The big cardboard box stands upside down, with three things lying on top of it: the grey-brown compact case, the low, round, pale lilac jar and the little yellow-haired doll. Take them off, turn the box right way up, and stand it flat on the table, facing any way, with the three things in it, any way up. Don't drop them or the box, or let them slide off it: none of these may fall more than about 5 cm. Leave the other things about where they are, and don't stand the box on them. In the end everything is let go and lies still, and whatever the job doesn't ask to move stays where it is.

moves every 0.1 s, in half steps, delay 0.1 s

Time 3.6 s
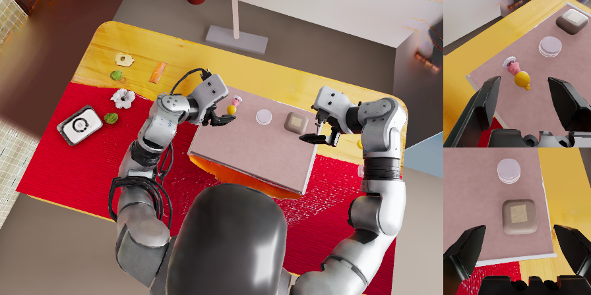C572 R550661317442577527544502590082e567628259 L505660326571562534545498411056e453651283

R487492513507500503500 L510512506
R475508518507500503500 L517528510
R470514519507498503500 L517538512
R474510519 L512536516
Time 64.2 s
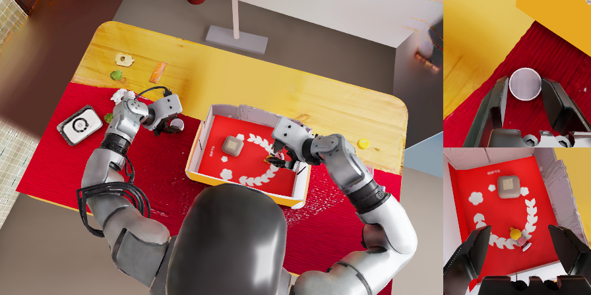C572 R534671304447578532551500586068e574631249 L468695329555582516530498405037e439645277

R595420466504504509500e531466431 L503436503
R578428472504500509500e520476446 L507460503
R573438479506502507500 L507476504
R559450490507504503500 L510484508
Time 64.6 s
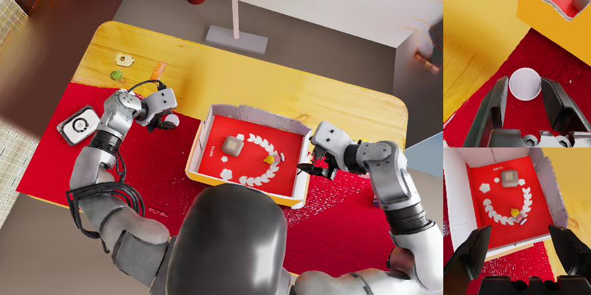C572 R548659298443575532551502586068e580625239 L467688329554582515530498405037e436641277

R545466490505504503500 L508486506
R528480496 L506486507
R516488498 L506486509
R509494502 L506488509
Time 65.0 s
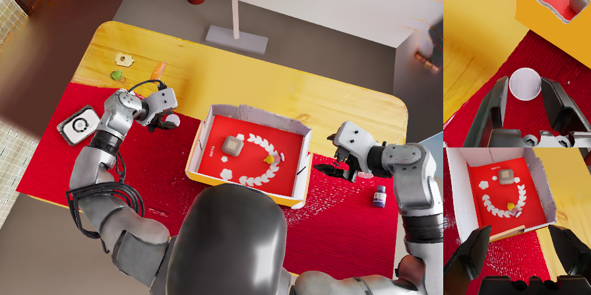C572 R555654296443574535552500585068e581622235 L467687328555582515529498404037e436641277

R509494502 L506488509
R508496500 L506488509
R508494500 L506488509
R509494502 L506488509
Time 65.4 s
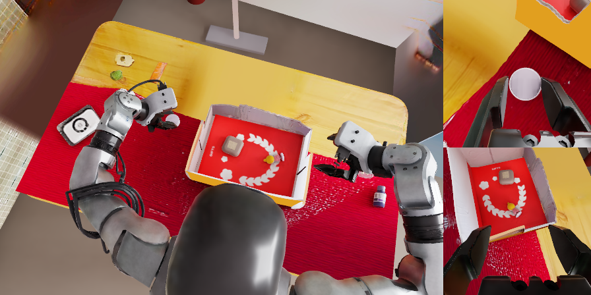C572 R555654296442574535552500585068e581622235 L467687328555582515530498405037e436641277

R509496502 L506488509
R507496503 L506488509
R507496503 L506490507
R506496501 L505492505
R506496501 L505492505
R507496503 L505492505
R509496502 L505492505
R509496502 L505492505
R507496503 L503494505
R507496503 L503494505
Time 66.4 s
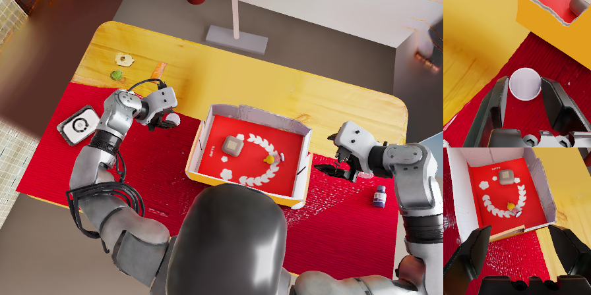C572 R555654296442574535552500585069e581622235 L468686329555582516530498405037e436641277

R506496501 L503494505
R507496503 L503494503
R507496503 L503494503
R509496502 L503494503
R507496503 L503496503
R506496501 L503496503
R506496501 L503496503
R507496503 L503496503
R509496502 L503496503
R509496502 L503496503
R506496501 L502496501
R507496503
R507496503
R507496503
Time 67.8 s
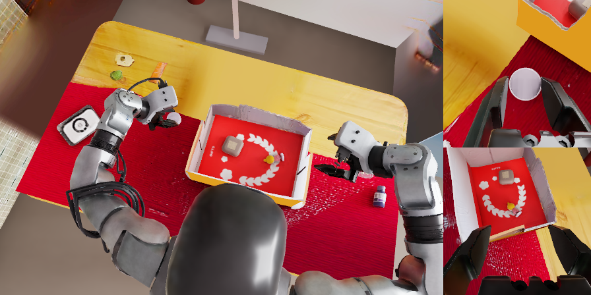C572 R555654296442574535552500585069e581622235 L468686329556581516529499404037e436641277

R507496503
R506496501 L527480510500504500490
R506496501 L556458520500508500490
R507496503 L578448525498510500490
R509496502 L577454521495510503490
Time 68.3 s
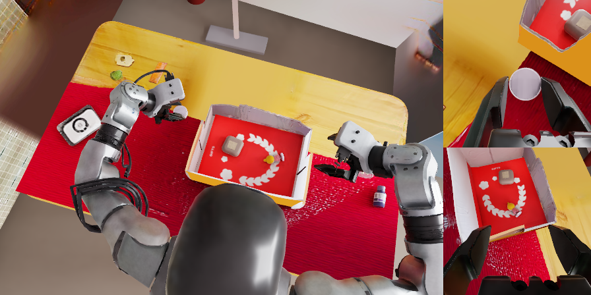C572 R555654296442574535552500585069e581622235 L475679333558580516526501403037e439639281

R509496502 L581460514495510505490
R506496501 L585462511496510507490
R507496503 L595476494495512505490
R507496503 L601486485497514505490
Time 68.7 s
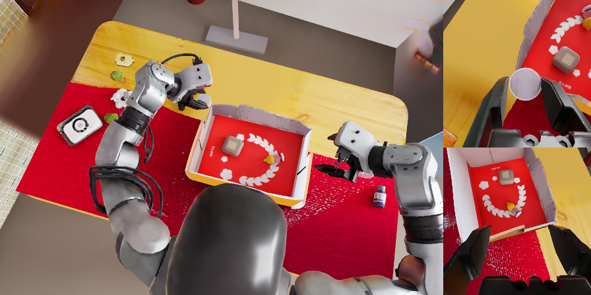C572 R555654296442574535552500585069e581622235 L492670335559580511518500402037e449636288

R507496503 L599508465497514505490
R506496501 L600518454501514504490
R506496501 L588538438501514504490
R507496503 L579550432500514502490
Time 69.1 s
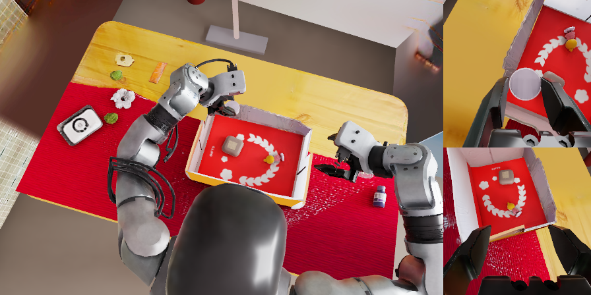C572 R555654296442574535552500585069e581622235 L510671329559581504509498400037e458638291

R509496502 L565566427500514502490
R509496502 L559572427502514500490
R506496501 L544568441502512500490
R507496503 L535560457504510499490
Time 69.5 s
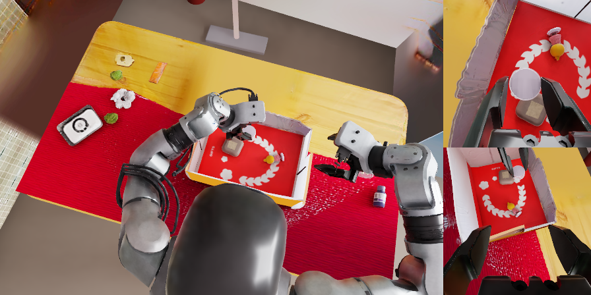C572 R555654296442574535552500585069e581622235 L520684316558582499502497400037e462646288

R507496503 L524550480504506499490
R507496503 L520544489504506501490
R506496501 L512534499
R506496501 L510528498e514518489
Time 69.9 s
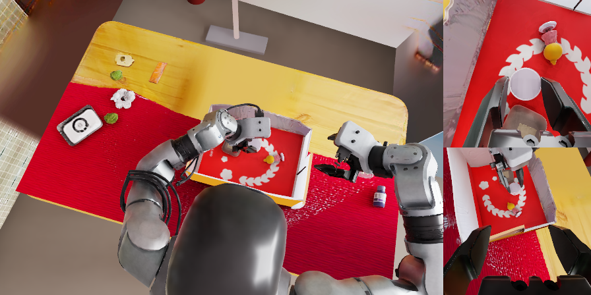C572 R555654296442574535552500585069e581622235 L524693312558581497499497400037e464652285

R507496503 L506516499e508514492
R509496502 L506506499
R509496502
R507496503
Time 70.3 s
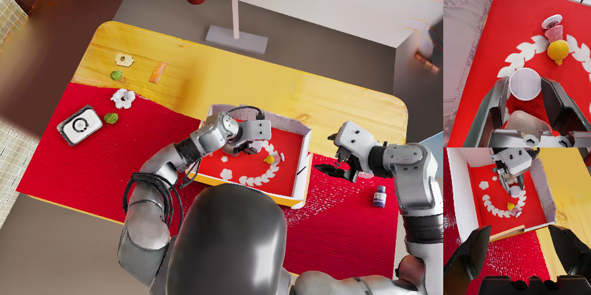C572 R555654296442574535552500585069e581622235 L525696312558581498499498400037e465653284

R507496503 L503500497
R506496501 L503500497
R506496501 L503500497
R507496503
R509496502
R509496502
R507496503
R507496503
R507496503
R506496501 L502500500500500500516
R506496501 L502500500500500500516
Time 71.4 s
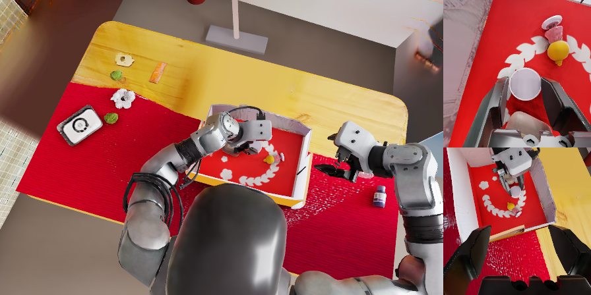C572 R555654296442574535552500585069e581622235 L525696312558582498498499400037e465654284

R504496501 L500500500500500500514
R506496501
R506496501
R506496501
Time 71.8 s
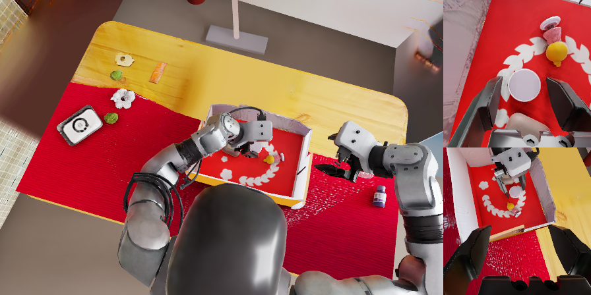C572 R555654296443574535552500585069e581622235 L525696312558582498498499400052e465653284

R506496501
R504496501
R504496501
R504498501 L485462499501498496500
L470424495501498494500
R502498501 L464388480498498490500
L467378463495498489500
L454378472497498486500
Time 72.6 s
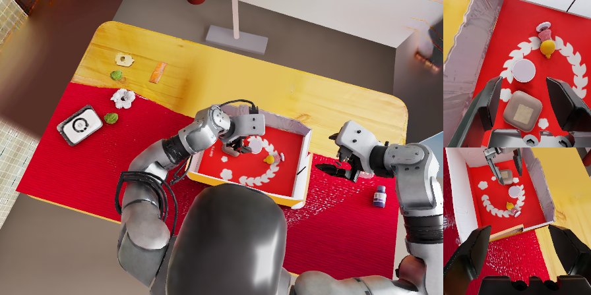C572 R556654296443574535553500585069e581622235 L519683311560580500500500400052e459650285

L438386482497498488500
L434410499497500488500
L442430507498500490500
L456454512496500491500
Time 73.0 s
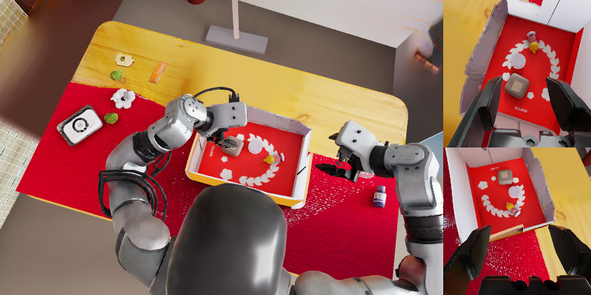C572 R556654296443574535553500585069e581622235 L508665310564577502502500400052e450643286

L466468512496500493500
L481482508497500495500
L491492504
hold
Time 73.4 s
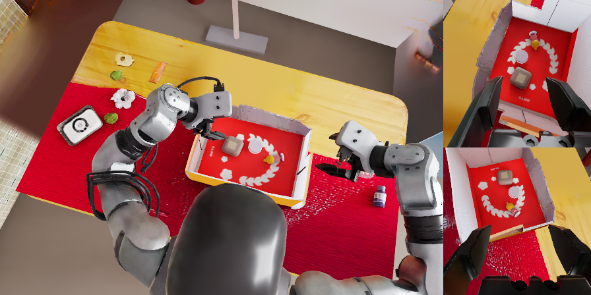C572 R556654296443574536553500585069e581622235 L503660312566575501502500400052e445639285

hold
hold
hold
hold
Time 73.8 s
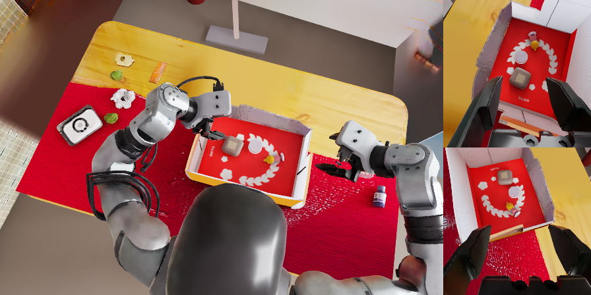C572 R556654296443574536553500585069e581622235 L503659312566575501502499400052e445639285

hold
hold
hold
hold
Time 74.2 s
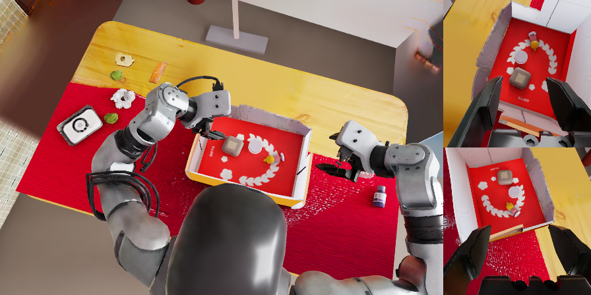C572 R556653296443574536553500585069e581622235 L503659312567575500502499400052e445639285

hold
hold
hold
hold
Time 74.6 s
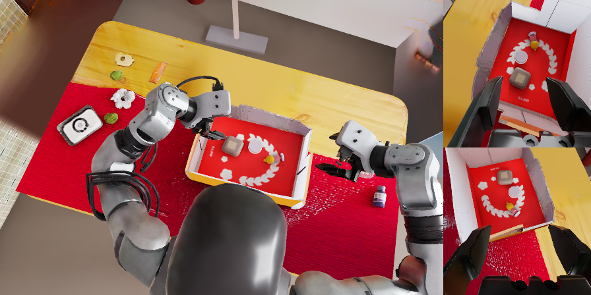C572 R556653296443574536553500585069e581622235 L503659312567575500502498400052e445639285

hold
hold
hold
hold
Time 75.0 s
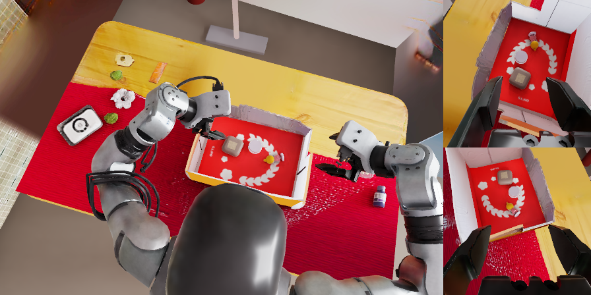C572 R556653296443574536553500585069e581622235 L503659312567575500502498400052e445639285

done
